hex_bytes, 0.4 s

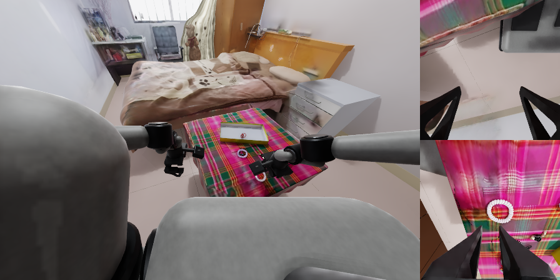R 259 471 240, 0 100 1, -27 -1 96, 27. L -125 454 266, 1 100 -4, 2 -4 -100, 89. Base. Camera 535, 1 73 68, 100 -1 0

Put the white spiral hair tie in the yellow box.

81E80999E80F81277DB4C800800800800800800022800800800
